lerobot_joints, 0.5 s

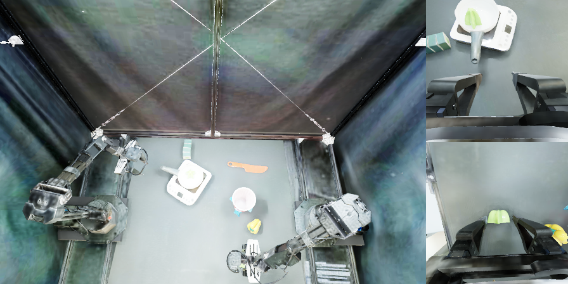R joints 31 8 38 -25 29 54, -158 -136 27, 3 34 -94, 100 -3 2, 61. L joints 79 -14 45 -42 70 113, 197 299 140, -19 -60 -77, -96 29 1, 44. Camera -203 10 1237, 44 -1 -90, 2 -100 2
{"right_j1.pos": 31.0, "right_j2.pos": 7.5, "right_j3.pos": 37.8, "right_j4.pos": -25.5, "right_j5.pos": 29.5, "right_j6.pos": 54.4, "right_grip.pos": 100, "left_j1.pos": 79.5, "left_j2.pos": -14.2, "left_j3.pos": 44.7, "left_j4.pos": -41.5, "left_j5.pos": 70.1, "left_j6.pos": 113.3, "left_grip.pos": 72}

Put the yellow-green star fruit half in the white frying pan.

{"right_j1.pos": 31.1, "right_j2.pos": 7.6, "right_j3.pos": 38.0, "right_j4.pos": -25.7, "right_j5.pos": 29.3, "right_j6.pos": 54.6, "right_grip.pos": 31, "left_j1.pos": 79.5, "left_j2.pos": -14.2, "left_j3.pos": 44.6, "left_j4.pos": -41.5, "left_j5.pos": 70.1, "left_j6.pos": 113.3, "left_grip.pos": 74}
